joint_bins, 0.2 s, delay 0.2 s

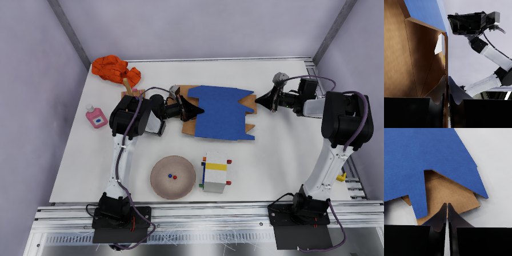R joints -10 119 61 20 -67 -36, 458 -229 60, 46 86 -22, 88 -47 1, 0. L joints -16 144 67 74 58 -87, 418 19 48, 29 -96 -2, 1 -1 100, 3. Camera -137 47 855, 50 1 -86, -1 -100 -2

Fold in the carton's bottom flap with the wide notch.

128 132 127 134 129 129 0 128 128 128 128 128 128 0
